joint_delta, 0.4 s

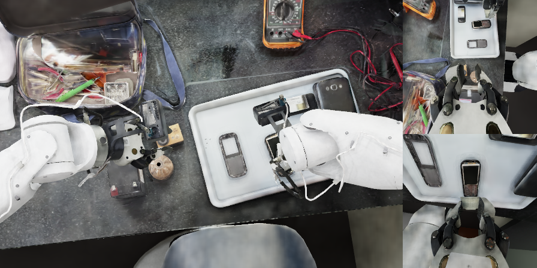R joints 49 -51 -53 -123 50 41 43, 309 -186 70, 1 1 -100, 25 -97 -1, 36. L joints -5 -27 5 -116 8 -31 -32, 365 71 163, 8 -76 -65, -99 -12 2, 20. Camera 192 17 1148, 18 -2 -98, -11 -99 0

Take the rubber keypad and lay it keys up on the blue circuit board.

R477493496504495499481493 L500500500500500500500499
